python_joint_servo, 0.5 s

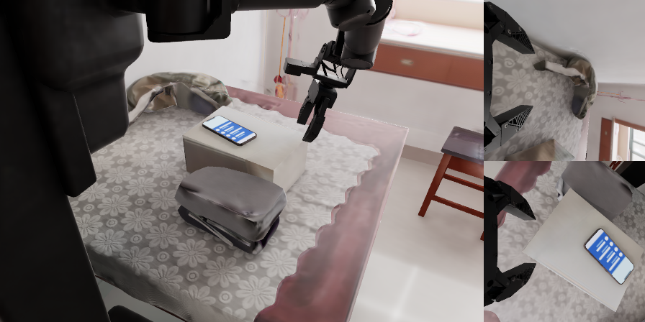R joints 88 -137 -47 -60 -26 -26 55, 456 -295 158, -15 25 -96, 88 48 -1, 92. L joints 50 23 1 -134 28 21 24, 292 286 155, 78 11 -61, 14 -99 0, 103. Camera -463 -568 749, 72 37 -59, 46 -89 1
right.servo_j([1.540, -2.394, -0.814, -1.048, -0.456, -0.460, 0.951])
right.gripper.move(0.092)
left.servo_j([0.876, 0.393, 0.019, -2.343, 0.491, 0.361, 0.427])
left.gripper.move(0.103)

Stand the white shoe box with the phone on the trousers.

right.servo_j([1.627, -2.473, -0.859, -0.811, -0.497, -0.623, 1.014])
